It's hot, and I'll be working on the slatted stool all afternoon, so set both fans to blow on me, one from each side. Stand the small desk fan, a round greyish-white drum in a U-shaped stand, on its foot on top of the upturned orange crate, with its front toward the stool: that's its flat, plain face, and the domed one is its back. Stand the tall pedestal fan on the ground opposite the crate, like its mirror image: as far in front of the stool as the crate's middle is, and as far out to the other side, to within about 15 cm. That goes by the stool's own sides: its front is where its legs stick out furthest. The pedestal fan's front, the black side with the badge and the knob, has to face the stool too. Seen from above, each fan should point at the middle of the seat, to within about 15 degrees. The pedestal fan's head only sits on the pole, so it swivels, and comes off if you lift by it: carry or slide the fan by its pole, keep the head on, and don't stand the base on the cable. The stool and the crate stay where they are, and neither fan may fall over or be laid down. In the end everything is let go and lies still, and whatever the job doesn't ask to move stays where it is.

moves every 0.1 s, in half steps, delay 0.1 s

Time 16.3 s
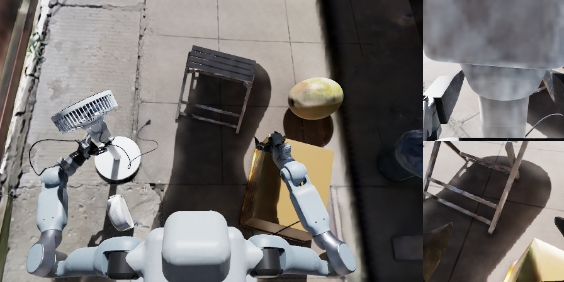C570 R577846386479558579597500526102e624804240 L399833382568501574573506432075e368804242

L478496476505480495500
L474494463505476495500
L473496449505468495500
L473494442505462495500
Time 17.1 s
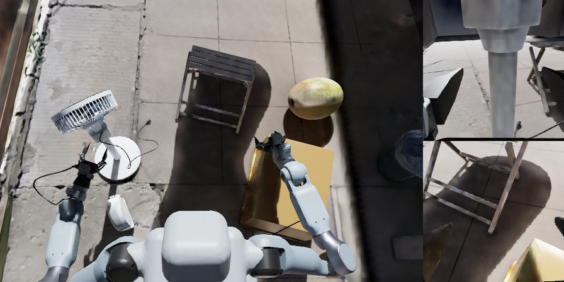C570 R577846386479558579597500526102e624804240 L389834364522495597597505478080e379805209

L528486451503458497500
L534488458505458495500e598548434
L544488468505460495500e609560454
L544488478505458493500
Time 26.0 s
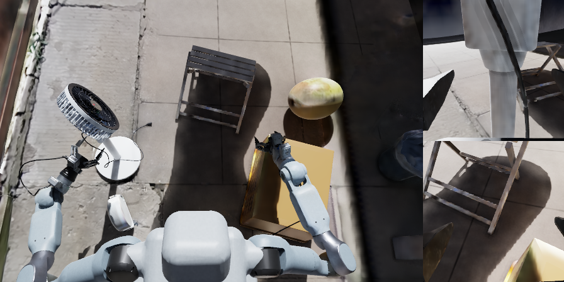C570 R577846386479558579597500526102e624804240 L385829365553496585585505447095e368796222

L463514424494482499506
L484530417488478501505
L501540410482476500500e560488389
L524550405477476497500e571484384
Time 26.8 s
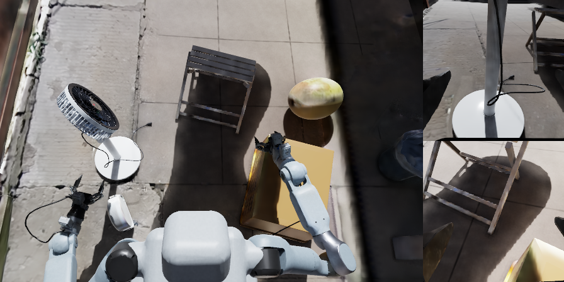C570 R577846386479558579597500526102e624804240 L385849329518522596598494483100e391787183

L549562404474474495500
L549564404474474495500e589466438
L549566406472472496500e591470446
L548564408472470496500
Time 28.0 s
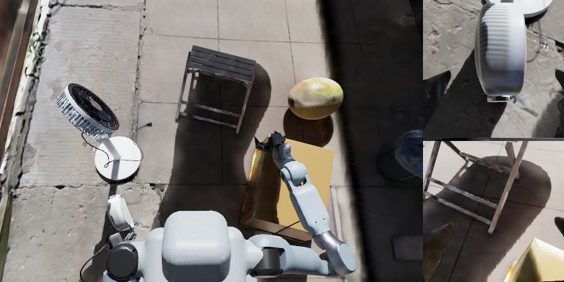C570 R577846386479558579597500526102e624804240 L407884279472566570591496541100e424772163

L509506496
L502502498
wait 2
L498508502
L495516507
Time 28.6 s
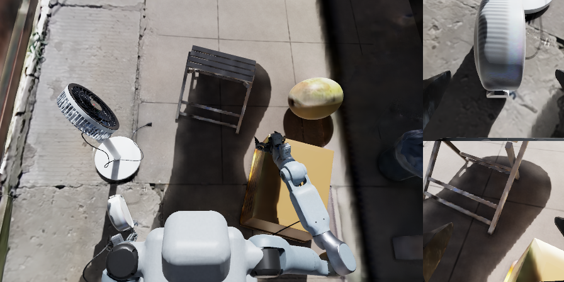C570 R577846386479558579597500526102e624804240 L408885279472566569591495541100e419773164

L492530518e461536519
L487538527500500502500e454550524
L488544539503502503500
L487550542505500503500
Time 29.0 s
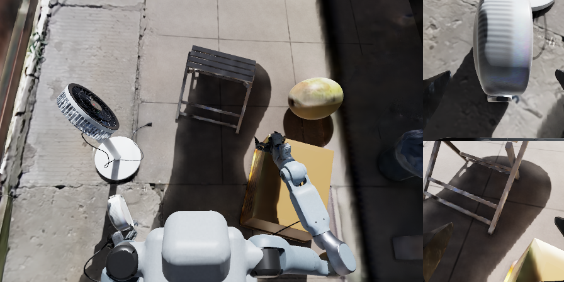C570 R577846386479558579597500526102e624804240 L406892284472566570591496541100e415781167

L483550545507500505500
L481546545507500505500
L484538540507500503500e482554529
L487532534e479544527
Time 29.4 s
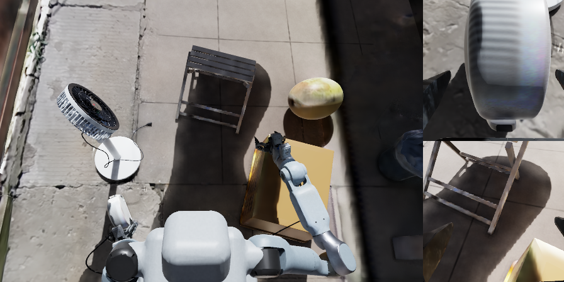C570 R577846386479558579597500526102e624804240 L403900292470562573591496541100e414793172

L492522522502500502500
L495514513
L497506507502500502460
L499502504502500502460
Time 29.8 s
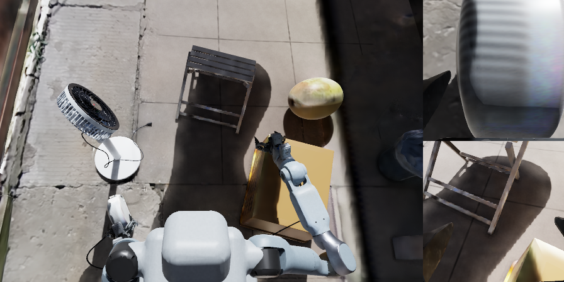C570 R577846386479558579597500526102e624804240 L401904295469560574591497541091e412798175

L500502502500500500460
L500502502500500500460e489498504
L500500502500502500460e489498504
L500500502500502500460
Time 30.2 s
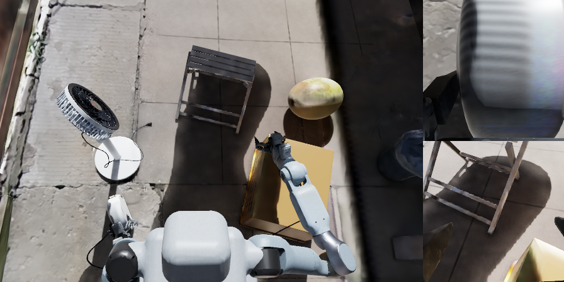C570 R577846386479558579597500526102e624804240 L402904295469560574591497541077e411798175

L500500500
hold
hold
L502496502500504500490
L504492501500510500490
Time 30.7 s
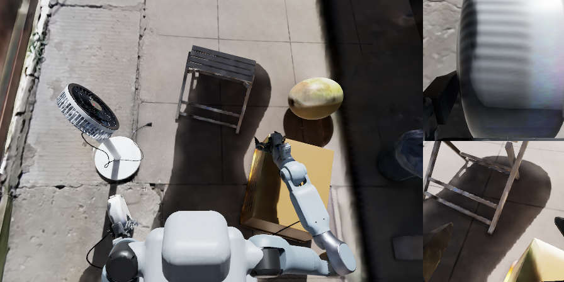C570 R577846386479558579597500526102e624802240 L402904296470560574592497540077e410797175

Re520462508 L509482504500518500490
Re527450513 L514470509500526500490
L523456520502534502490
L532448524502540502490
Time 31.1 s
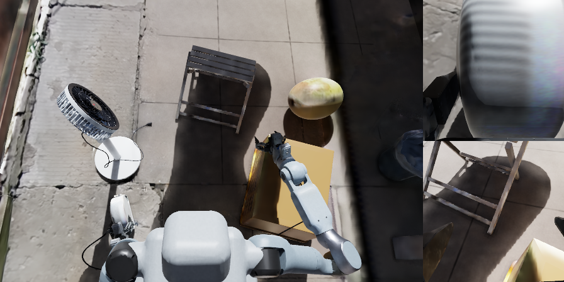C570 R577846386479558579597500526102e627797242 L405900296485561577597497522077e401790177

Re519460512 L548446531502546502490
Re523448513 L559446536502546502490
R504502499 L573446544504546501490
L581444546504548499490
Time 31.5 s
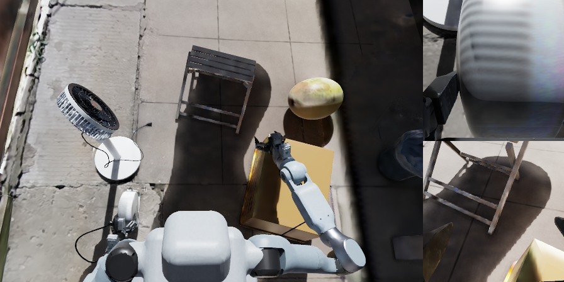C570 R577846386478558579596500526102e629793243 L417892302510562578599497489077e387782184

R500502492500498502500 L591446550502548500490
R497502484502496502500e520444500 L595446553502548502490e450504554
R490510465502490502500e525426493 L606444557504548499490e456518561
R485518450501484504500 L605444561506546499490
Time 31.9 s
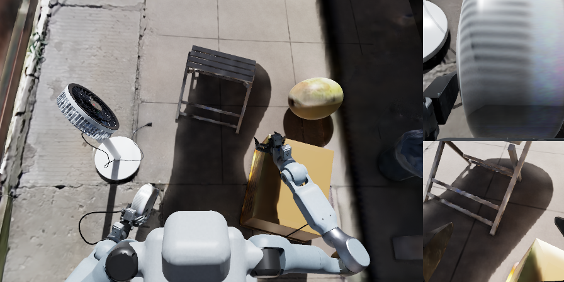C570 R576845384475555580595500530102e631785242 L435884309536564568589497455077e376782196

R479526431501480506500 L607446561506546499490
R479524421503476505500 L610450556504546499490
R470530410504470507500 L607452553504544499490
R466536407504468507500 L605452551506544499490
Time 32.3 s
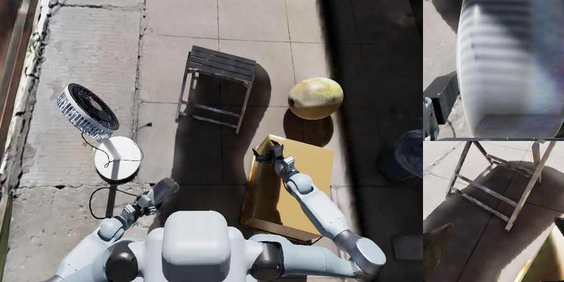C570 R570848369457550575588503548102e634771238 L456877319556564552570497429077e368789214

R471532414504470509500 L600456548504542499490
R469520425507470513500 L594460547504538499490e510576586
R467516433508468510500 L590462546506538499490e521580588
R465518434508468510500 L591462544506538499490
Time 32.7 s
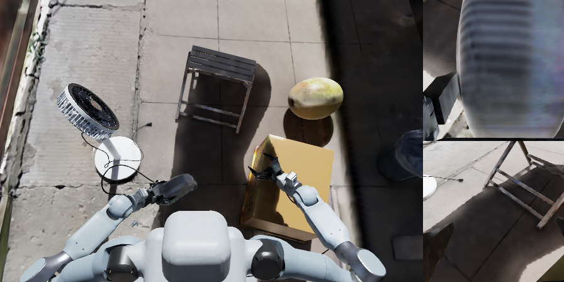C570 R563852352437543565574505567102e633773231 L475871326569564533546497411077e368802234

R462516439508466510500 L589462544504540499490
R463514444508466510500 L593462541504542499490
R463510453508466510500 L591464542504544499490
R464508457508468510500 L590466538504544499490
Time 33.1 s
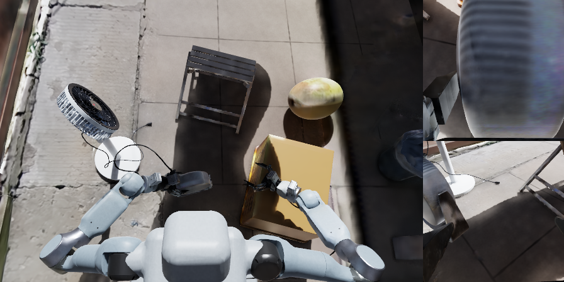C570 R554855339419534548553506585102e633776234 L492866332575565511517497401077e376814256

R465502471508470510500 L585468535504544501490
R466500475510470510500 L580470530504544501490
R472496486510474508500 L567474526504536501490
R479496490508480507500 L554480523502530502490
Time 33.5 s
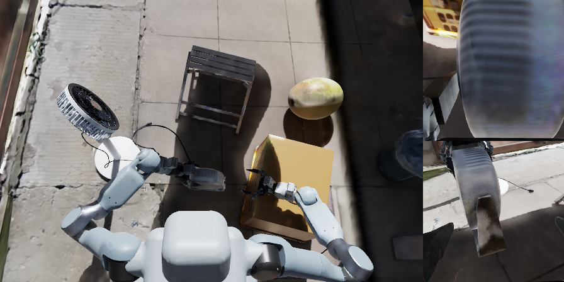C570 R547857331408526531532503595102e630788234 L508861336574566489487498401077e388819279

R487494497505486505500 L535486513502520500490
R491496498503492503500 L527488511502514498490
R498496502 L511494506502508500490e505486525
Re498506500 L509492504e497488515
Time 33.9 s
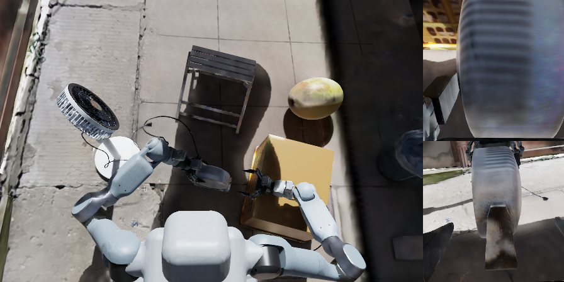C570 R544856330406523525526502597102e628794236 L512860338572566480476498403077e394819289

R502498502e498504498 L504492501
R502496502 L506492501
R504496499 L508492500
R504496499 L506492501
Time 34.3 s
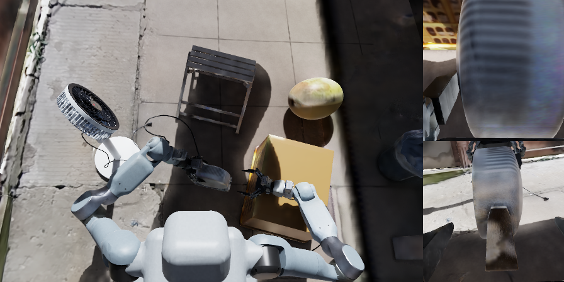C570 R544856330406523524526502597102e627795235 L512860339572567481476498403077e393817291

L506492499
L504494499
L502496502
hold
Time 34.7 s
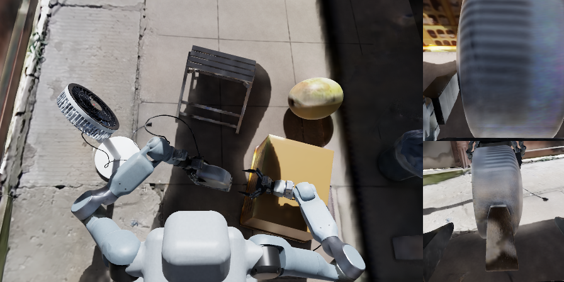C570 R544856330406523525526502597102e628795235 L513859338572566481475499403077e394817291

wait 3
R490502502
R482506504
R463508510500500502500
R450510515
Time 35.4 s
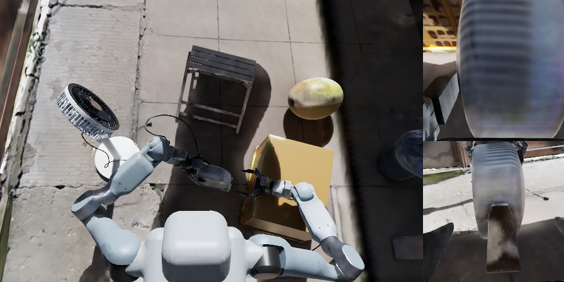C570 R541858331406523525526502597102e626797236 L513859338572566481475499403077e394817291

R442510515503500503500
R440510515
R444510516
R448506515500500502500
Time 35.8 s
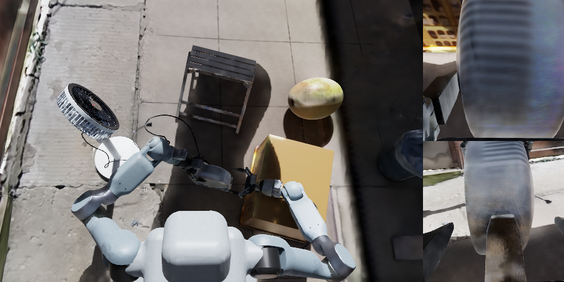C570 R530861334406522525526502596102e622805237 L513859338572566481475499403077e394817291

R456504514
R460504513
R472502510
R481500506
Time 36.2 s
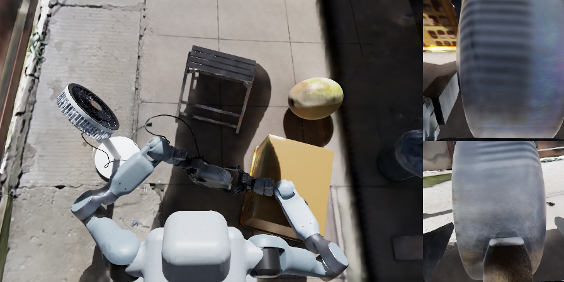C570 R522862336406521525526502596102e619810239 L513859338572566481475499403077e394817291

R491498504500500500460
R495498503500500500460
R497498505500500500460
R498498502500500500460
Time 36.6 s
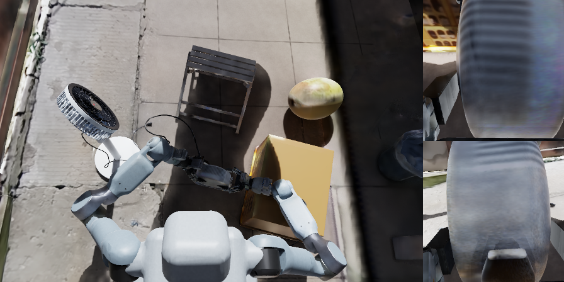C570 R521862336406522525527502596077e619811239 L513859338572566481475499403077e394817291

R498498502500500502460
R498498500500500502460
L502500500500500500525
L502500498500500500525
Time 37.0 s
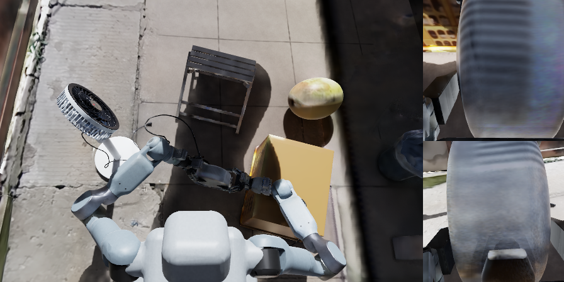C570 R521862336406521525527502596077e619811239 L513859338573566481475499403078e394817291

L500502498500500500521
R498496502 L496508499498498500507
R500496502 L496508499
R500496502 L496506499
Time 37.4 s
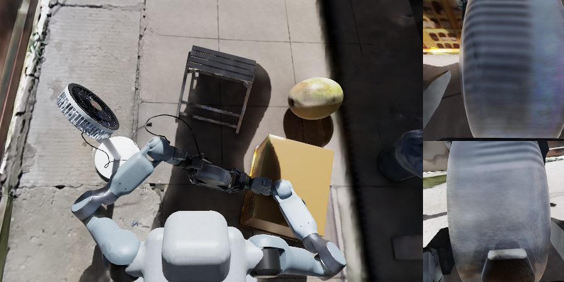C570 R521863336406521525526503596077e618811239 L513859338573566481475499403100e394817291

L498504500
L492496502
L484488503
L471474508
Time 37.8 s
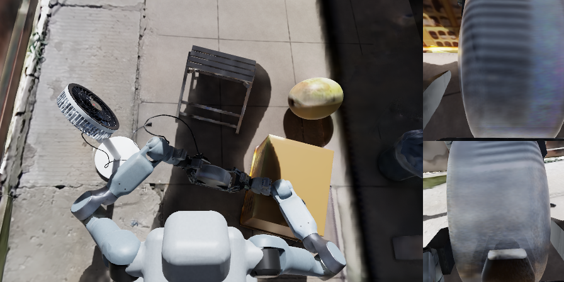C570 R521862336406521525527503596077e618811239 L512858339573566481476499403100e392816290

L461462510
R503490503502504500490 L452452514e460454506
R507480505500510500490 L448448515e457448507
R514464507500518500490 L448452517
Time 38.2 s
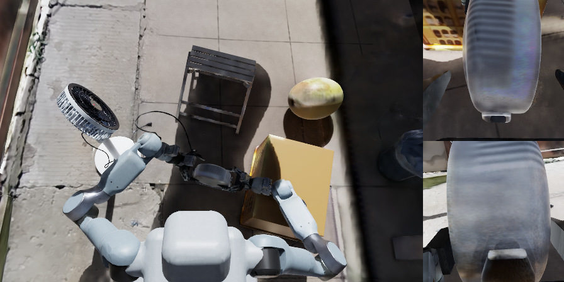C570 R522860338407521529530502595077e620808237 L502850341573566481477498403100e386811290

R520454508500524500490 L455456510
R533436511500532502490 L469466509
R542426513500538502490 L479478507e479466507
R552426515500542502490 L492488502e483468508
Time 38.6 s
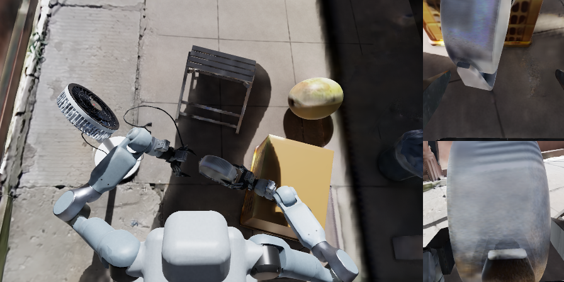C570 R530848343417520551553502585077e625797229 L496843343574565481476498403100e381805290

R557428516500542502490 L494500501
R567436518500542500490
R574440521500544502490
R585448523500544502490 Le493480508
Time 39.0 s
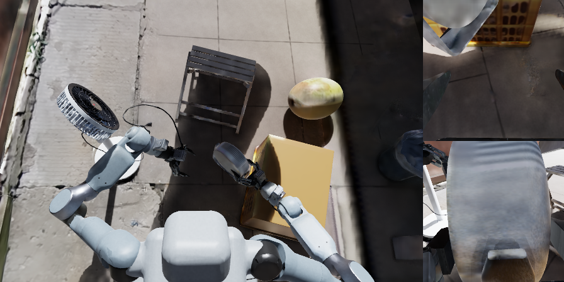C570 R545835349437519576577502563077e626784217 L495843343573566481476499403100e380801291

R591452525502544502490 Le491478508
R596456528504546499490
R596460526502546500490
R597466522502544500490
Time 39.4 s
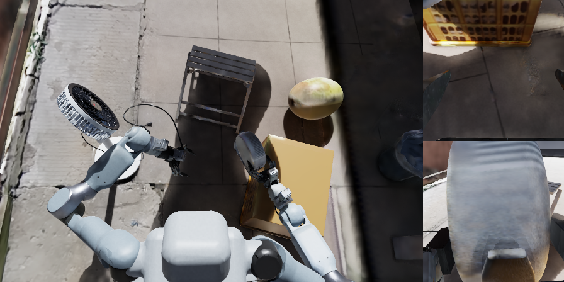C570 R566827355466518592594503534077e620786205 L495843343573566481476499403100e379799292

R597468522504544501490
R598478518504546499490 Le493480508
R594480517504546499490 Le491478508
R588486510504544499490
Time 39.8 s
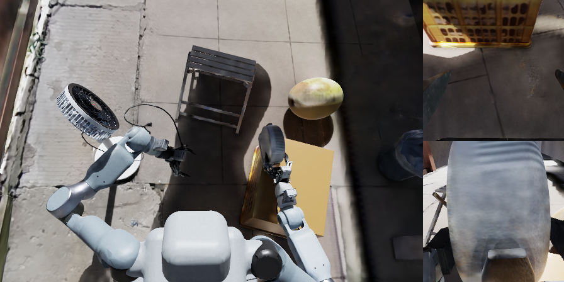C570 R587823358500517599600503500077e614792200 L495843343573566481476499403100e378798292

R586488508506544499490
R582496501504544499490
R575500496504544499490
R569506487504544499490
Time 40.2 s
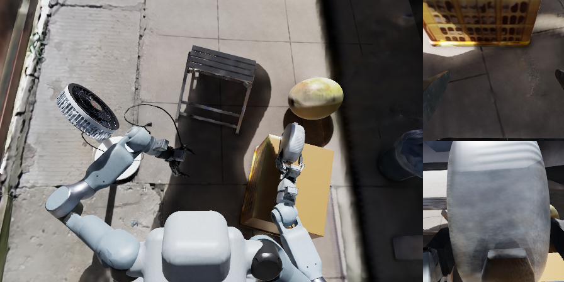C570 R606822358533515593594503466077e608803201 L495843343573566481476499403100e378797292

R564508482503544497490
R555516472503546497490 Le495484505
R546518466503546497490 Le495484507
R532526458502542500490
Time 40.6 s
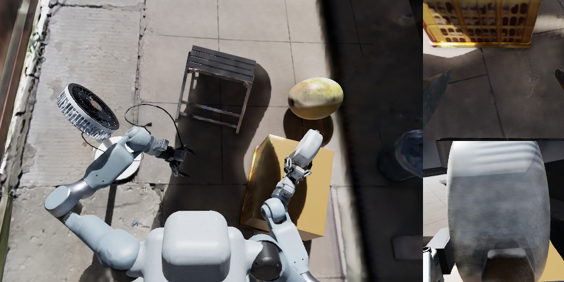C570 R619826351563513577577503437077e599817206 L495843343573566481476499403100e377796293

R527524453502540498490
R517522455502534498490
R510520461502530498490
R504514472502520498490e438538507
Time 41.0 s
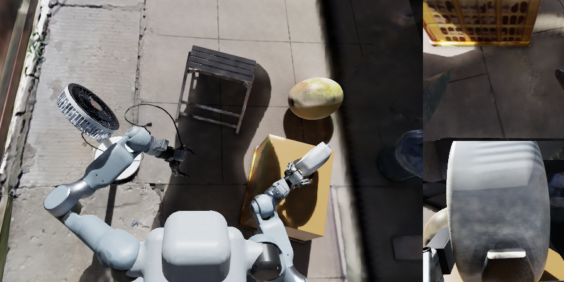C570 R624831341581512558558503419077e588828210 L495843343573566481476499403100e377795293

R500508482501512496490e440530499
R502500489499506496490
R503496497
R502492500
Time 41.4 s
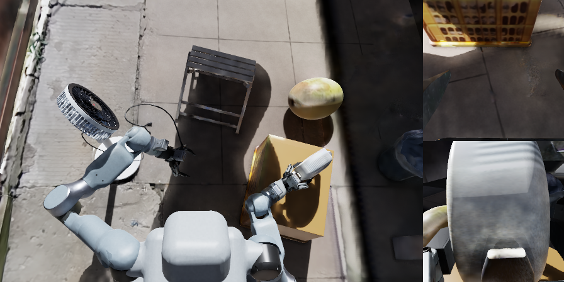C570 R624833339584511554554503416077e580832210 L495843343573566481476499403100e377795293

R500492500
R500492500
R500492500
R500494500
R500496500
hold
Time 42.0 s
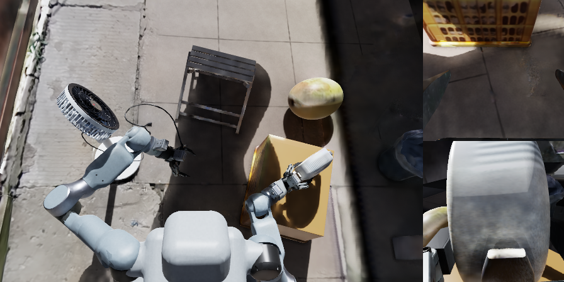C570 R624832339584511554554502416077e580832210 L495843343573566481476499403100e377795293

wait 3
R500504500
R500510500
R500520500e477508497
R500526500e472508496
R502528498
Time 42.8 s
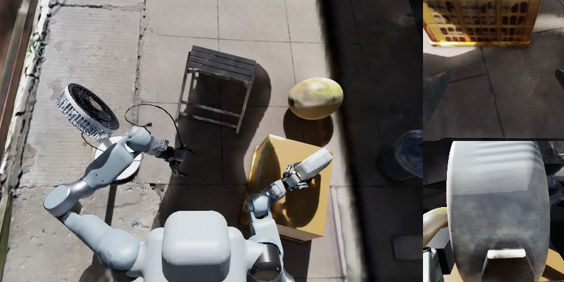C570 R624835339584510554554503416077e578833210 L495843343573566481476499403100e377795293

R503522497
R502520498
R500520498
R498518500
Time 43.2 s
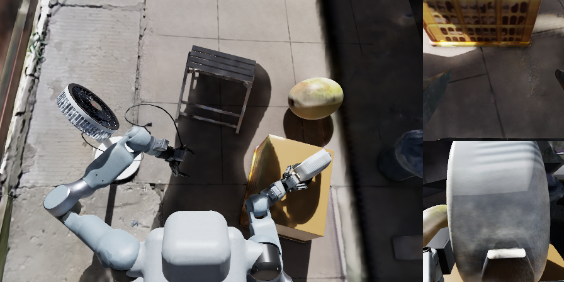C570 R624838339584510554554503416077e577833209 L495843343573566481476499403100e377795293

R498514500
R498508500
R498508500
R498508500
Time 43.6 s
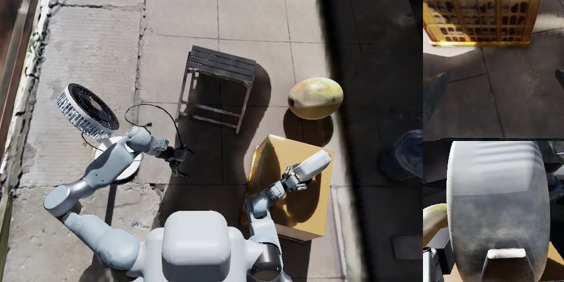C570 R624839339584510553554503416077e576833209 L495843343573566481476499403100e377795293

R498506500
R498506500
R498508500
R498506500
R498506500
R498506500
R498506500
R500504500
R500504500
R500504500
R498504500
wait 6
R500502500500500502524
R500502500500500502524
R500500498500500500521
R503494497502502498508
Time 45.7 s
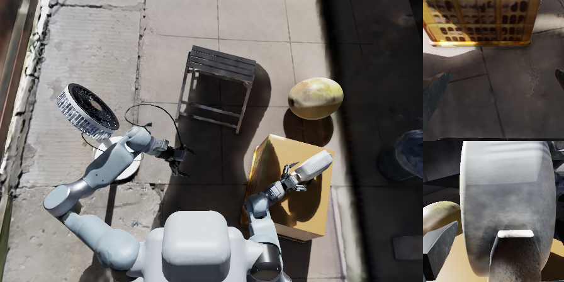C570 R624840340583511554554503416099e576833209 L495843343573566481476499403100e377795293

R503496497
R503498497
R502496500
hold
R495496497
R490494494
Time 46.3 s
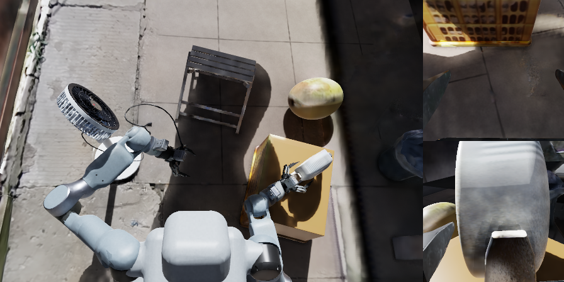C570 R624839339584510553553503415100e576833209 L495843343573566481476499403100e377795293

R479494486
R469496480
R458496474
R451494472
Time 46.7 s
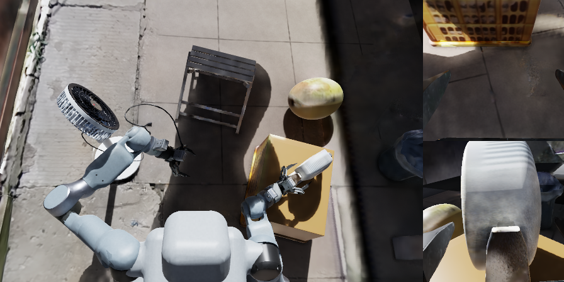C570 R619837335584509553553503415100e574833206 L495843343573566481476499403100e377795293

R449492470
R448492468
R455494473
R462496477
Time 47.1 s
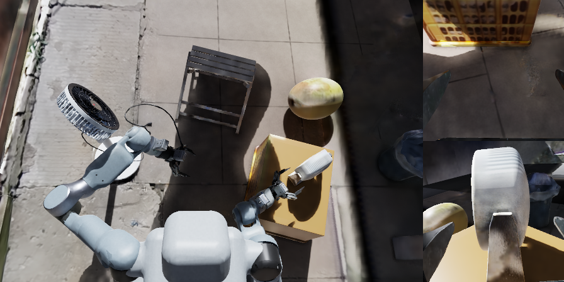C570 R609835329584509553553503415100e570831202 L495843343573566481476499403100e377795293

R474498485
R481500490e481496488
R490500494e484498491
R495502497
